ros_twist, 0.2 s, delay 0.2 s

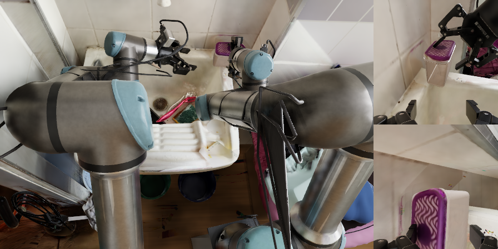R 652 -373 73, 67 -11 -74, -72 13 -68, 78. L 660 -223 69, 7 -86 -51, -100 -9 1, 74. Camera 83 7 862, 37 -18 -91, -22 -97 10

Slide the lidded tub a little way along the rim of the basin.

right_twist: {linear: {x: 0.000, y: 0.000, z: 0.000}, angular: {x: 0.00, y: 0.00, z: 0.00}}
right_gripper: {position: 0.078}
left_twist: {linear: {x: -0.001, y: -0.006, z: 0.000}, angular: {x: 0.00, y: 0.00, z: 0.00}}
left_gripper: {position: 0.074}
